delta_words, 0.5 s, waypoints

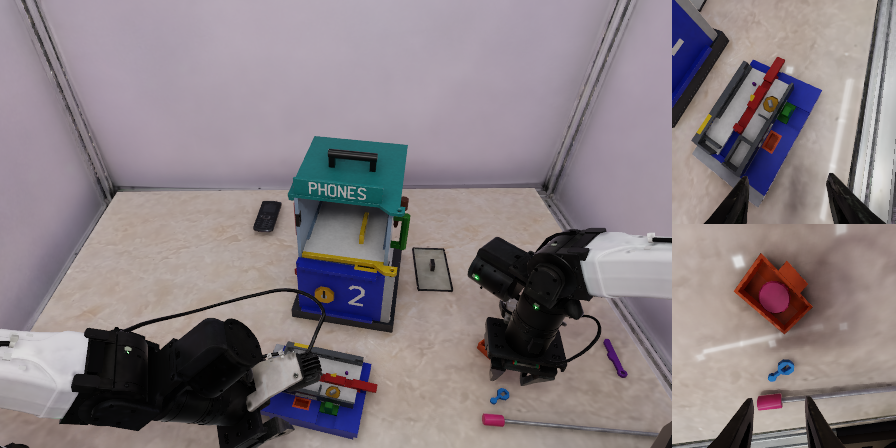R 266 605 356, -2 100 -1, 98 1 -20, 39. L -76 574 289, 55 78 31, 31 15 -94, 60. Camera 664, 0 65 76, 100 0 0

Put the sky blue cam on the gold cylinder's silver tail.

R right 6 down 14 tipaway 1 cw 2 tipright 1 open 1 L right 0 open 1
